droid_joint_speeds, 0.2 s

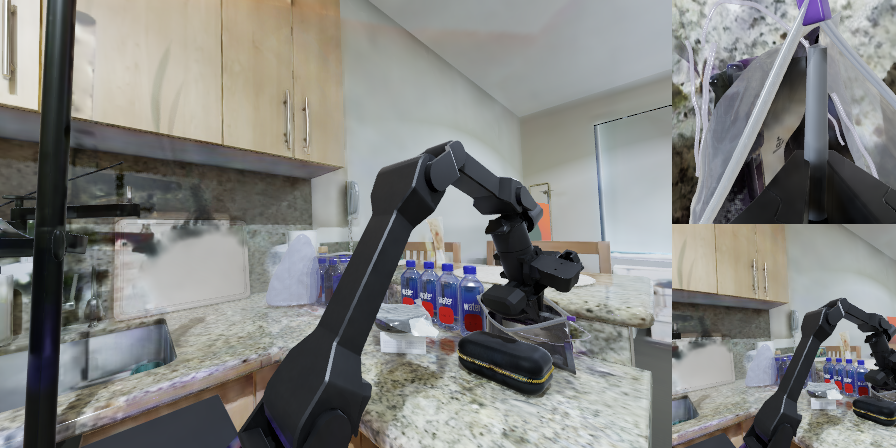R joints -4 125 110 -51 5 101, 519 -46 110, 40 -10 -91, -88 25 -41, 4. Camera -96 -198 274, 62 78 4, 79 -62 -3

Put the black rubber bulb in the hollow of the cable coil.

[0.01, -0.13, -0.01, -0.12, 0.00, 0.00, 1.00]
